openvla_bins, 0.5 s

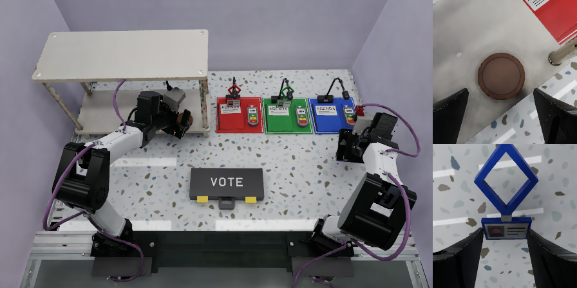R 440 39 984, 7 -6 100, 99 12 -6, 53. L -136 -82 1046, 49 -30 82, 81 50 -30, 85. Camera 964, -2 -49 -87

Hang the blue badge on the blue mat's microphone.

135 95 136 195 127 110 38 128 128 128 128 128 128 251
